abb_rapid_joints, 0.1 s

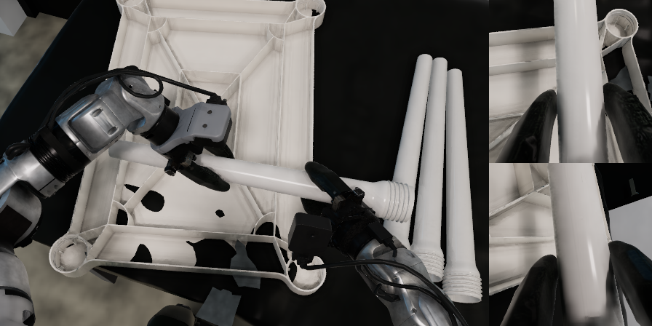R joints -36 -50 49 -4 -14 -6 13, 340 -40 135, 59 71 -38, 48 7 88, 37. L joints -60 56 -48 14 -30 32 -70, 316 80 137, 3 -69 -72, -98 -15 10, 32. Camera 89 -38 714, 39 15 -91, 35 -94 0
T_ROB_R: MoveAbsJ [-36.0,-50.1,48.5,-4.2,-13.8,-6.4,13.4], vmax, fine, tool0;
T_ROB_R: g_MoveTo 37.2;
T_ROB_L: MoveAbsJ [-60.5,55.9,-48.5,13.8,-29.6,31.9,-69.7], vmax, fine, tool0;
T_ROB_L: g_MoveTo 32.3;

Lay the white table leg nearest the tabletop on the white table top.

T_ROB_R: MoveAbsJ [-35.9,-50.1,48.5,-4.1,-13.8,-6.4,13.4], vmax, fine, tool0;
T_ROB_R: g_MoveTo 0.0;
T_ROB_L: MoveAbsJ [-60.2,56.1,-48.8,13.3,-29.4,32.2,-69.6], vmax, fine, tool0;
T_ROB_L: g_MoveTo 0.0;
